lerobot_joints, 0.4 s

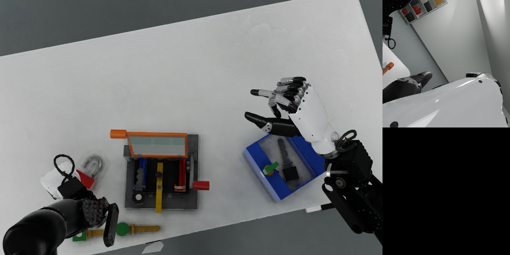R joints 6 -30 77 104 -100 -22 27, 395 -151 449, 36 93 3, 39 -18 90, 50, tips -18 110 203, -17 182 218, -32 110 174, -53 115 167, -72 125 156. L joints -88 6 60 -78 2 32 31, 404 254 48, -4 -26 -97, 85 51 -17, 77, tips 28 97 189, 29 205 194, 39 126 148, 60 131 142, 81 134 135. Camera 170 16 1276, 25 -6 -97, -24 -97 0
{"right_j1.pos": 6.5, "right_j2.pos": -30.1, "right_j3.pos": 77.3, "right_j4.pos": 104.4, "right_j5.pos": -100.3, "right_j6.pos": -22.4, "right_j7.pos": 26.7, "right_grip.pos": 57, "right_thumb_x.pos": -18.0, "right_thumb_y.pos": 110.1, "right_thumb_z.pos": 203.2, "right_index_x.pos": -17.1, "right_index_y.pos": 181.8, "right_index_z.pos": 218.3, "right_middle_x.pos": -31.6, "right_middle_y.pos": 109.6, "right_middle_z.pos": 174.0, "right_ring_x.pos": -52.8, "right_ring_y.pos": 115.0, "right_ring_z.pos": 166.8, "right_little_x.pos": -72.0, "right_little_y.pos": 124.9, "right_little_z.pos": 156.4, "left_j1.pos": -88.0, "left_j2.pos": 6.3, "left_j3.pos": 59.6, "left_j4.pos": -77.9, "left_j5.pos": 1.9, "left_j6.pos": 32.0, "left_j7.pos": 31.4, "left_grip.pos": 92, "left_thumb_x.pos": 28.4, "left_thumb_y.pos": 97.4, "left_thumb_z.pos": 188.8, "left_index_x.pos": 28.6, "left_index_y.pos": 204.8, "left_index_z.pos": 194.2, "left_middle_x.pos": 38.6, "left_middle_y.pos": 125.9, "left_middle_z.pos": 148.2, "left_ring_x.pos": 60.3, "left_ring_y.pos": 130.7, "left_ring_z.pos": 141.9, "left_little_x.pos": 81.5, "left_little_y.pos": 134.4, "left_little_z.pos": 135.2}

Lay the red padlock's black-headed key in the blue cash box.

{"right_j1.pos": 6.5, "right_j2.pos": -30.1, "right_j3.pos": 77.3, "right_j4.pos": 104.4, "right_j5.pos": -100.3, "right_j6.pos": -22.4, "right_j7.pos": 26.7, "right_grip.pos": 63, "right_thumb_x.pos": -18.1, "right_thumb_y.pos": 110.7, "right_thumb_z.pos": 203.0, "right_index_x.pos": -17.2, "right_index_y.pos": 181.6, "right_index_z.pos": 218.4, "right_middle_x.pos": -31.6, "right_middle_y.pos": 109.6, "right_middle_z.pos": 174.0, "right_ring_x.pos": -52.8, "right_ring_y.pos": 115.0, "right_ring_z.pos": 166.8, "right_little_x.pos": -72.0, "right_little_y.pos": 124.9, "right_little_z.pos": 156.4, "left_j1.pos": -94.1, "left_j2.pos": 7.3, "left_j3.pos": 69.8, "left_j4.pos": -92.3, "left_j5.pos": 22.0, "left_j6.pos": 41.0, "left_j7.pos": 15.3, "left_grip.pos": 98, "left_thumb_x.pos": 28.5, "left_thumb_y.pos": 98.1, "left_thumb_z.pos": 188.9, "left_index_x.pos": 28.7, "left_index_y.pos": 204.5, "left_index_z.pos": 194.3, "left_middle_x.pos": 38.6, "left_middle_y.pos": 125.9, "left_middle_z.pos": 148.2, "left_ring_x.pos": 60.3, "left_ring_y.pos": 130.7, "left_ring_z.pos": 141.9, "left_little_x.pos": 81.5, "left_little_y.pos": 134.4, "left_little_z.pos": 135.2}
